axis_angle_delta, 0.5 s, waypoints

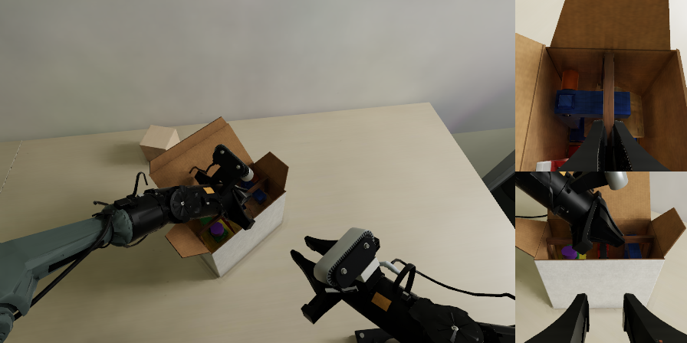R 166 -127 248, 70 55 -46, 61 -79 -1, 29. L 332 -35 160, 44 -55 -71, -79 -61 -3, 7. Camera 4 -34 723, 57 -5 -82, -9 -100 0

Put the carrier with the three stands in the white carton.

right position: 0.0 0.0 0.0; rotation: -0.07 0.48 0.87 0.1; gripper: 3.0
left position: -0.6 0.1 -1.0; rotation: 0.70 0.68 -0.22 1.7; gripper: 0.0
